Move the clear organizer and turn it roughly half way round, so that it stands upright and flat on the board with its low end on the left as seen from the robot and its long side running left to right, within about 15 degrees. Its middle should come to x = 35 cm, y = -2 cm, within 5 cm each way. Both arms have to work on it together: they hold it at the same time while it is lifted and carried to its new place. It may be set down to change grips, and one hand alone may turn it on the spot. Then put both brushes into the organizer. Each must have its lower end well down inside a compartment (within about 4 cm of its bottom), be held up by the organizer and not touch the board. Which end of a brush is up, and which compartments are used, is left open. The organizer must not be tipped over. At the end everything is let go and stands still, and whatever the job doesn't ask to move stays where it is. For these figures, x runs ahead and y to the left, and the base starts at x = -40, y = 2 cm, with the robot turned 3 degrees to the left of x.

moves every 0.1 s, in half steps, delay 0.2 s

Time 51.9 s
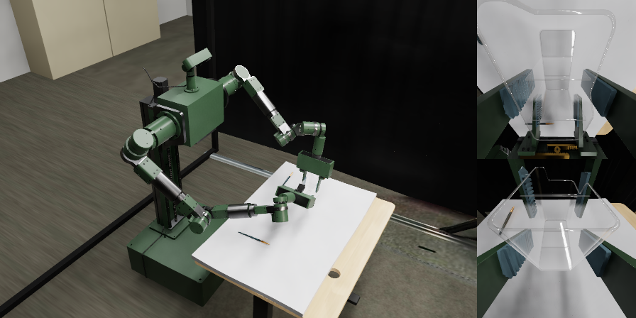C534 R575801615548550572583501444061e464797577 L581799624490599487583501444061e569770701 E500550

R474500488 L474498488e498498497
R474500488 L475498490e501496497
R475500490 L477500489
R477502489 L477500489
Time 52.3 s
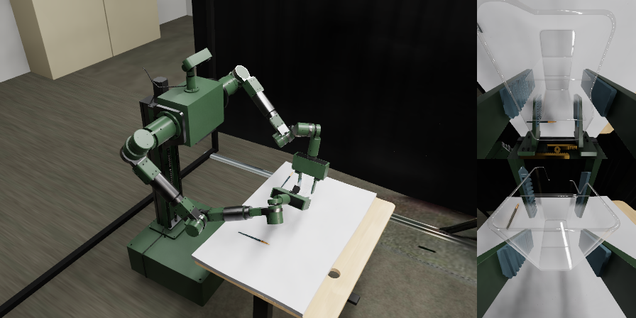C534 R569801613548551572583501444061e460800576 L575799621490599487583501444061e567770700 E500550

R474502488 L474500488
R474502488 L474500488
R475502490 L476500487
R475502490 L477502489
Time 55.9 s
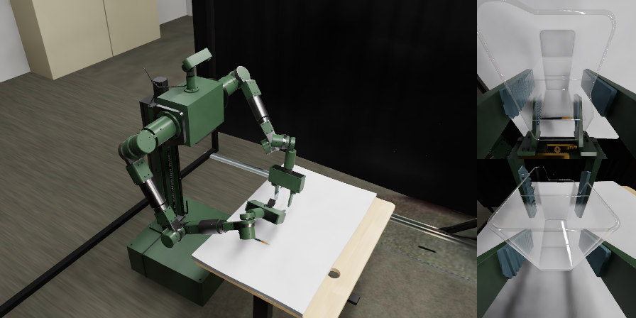C534 R543809601549551571582501443061e438812571 L549807609490599487582501443061e553777690 E500550

hold
R500500500500500500526 L500500500500500500525
R500500500500500500526 L500500500500500500525
R500500500501500502514 L501500502500500500514
hold
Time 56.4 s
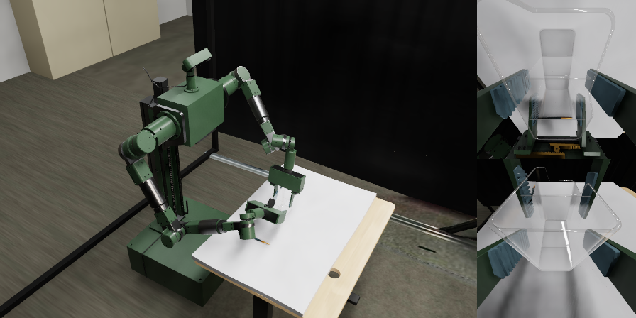C534 R543809601549551571583499444079e438812571 L549807609490599487582500443079e552777690 E500550

hold
hold
R496494493 L502488503495500503500
R490490487 L505478509490500506500
R489490486 L508474509486500508500
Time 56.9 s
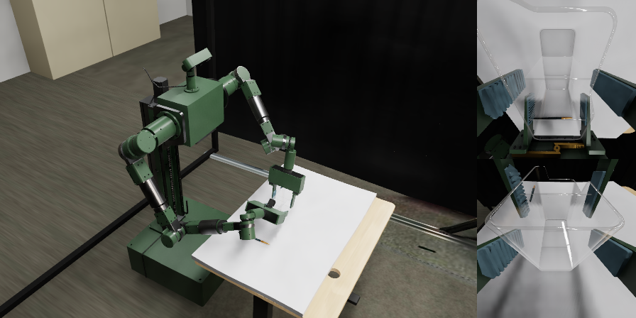C534 R543809601548550572583500444086e438812571 L549807609490598486582500443086e553777691 E500550

R491490485 L506474510486500511500
R491488485 L506476510486500511500
R491488485 L506476510484500512500
R491488485 L506474510485500509500
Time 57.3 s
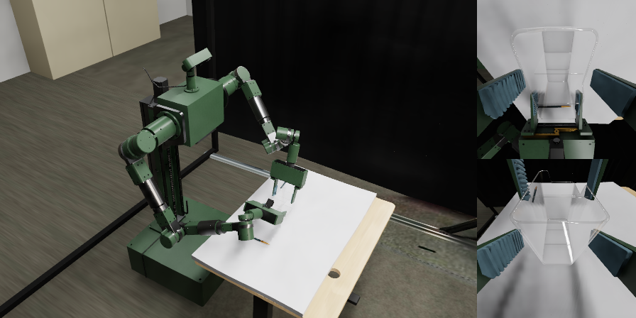C534 R541807599548550572583501444086e437812570 L550802611483596476582500443086e554780695 E500550

R488490484 L508476509488500507500
R488490484 L508480514493500504500e495510508
R491488485 L507482519e496506505
R491488485 L505488523
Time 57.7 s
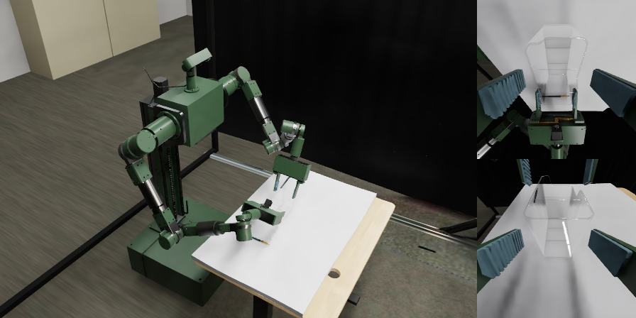C534 R539805596548550572583501444086e437811568 L551797613477592467582500443086e555783699 E500550

R491488485 L508494525
R489490486495500496500 L510498527
R486492485490498495500 L508500528503498501500
R486496485483494492500 L506500529
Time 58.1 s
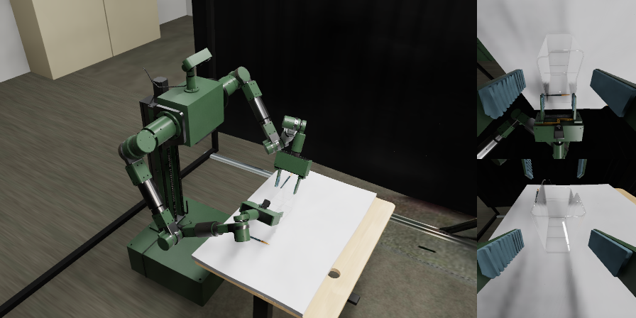C534 R536803592548551572583500444086e436811565 L553794617477591466582500443086e556784701 E500550

R484498486477492489500 L507500526
R484498486475492490500 L507502526502500499500
R485498488475492490500 L508502528503500498500
R487498489477492489500 L508502528503498498500
